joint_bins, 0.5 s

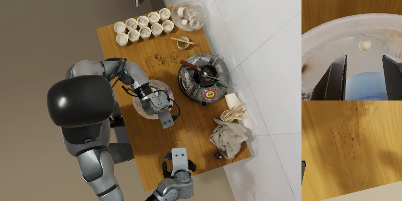R joints -35 -80 24 -14 19 32 71, 240 -217 157, 6 33 -94, 98 -22 -2, 80. L joints -71 12 -73 13 -11 84 -45, 239 9 34, -2 0 -100, -99 -14 2, 28. Camera 176 -114 1044, 4 17 -99, 96 -27 -1

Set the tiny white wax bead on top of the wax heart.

128 128 128 128 128 128 128 254 132 124 127 141 130 118 130 84
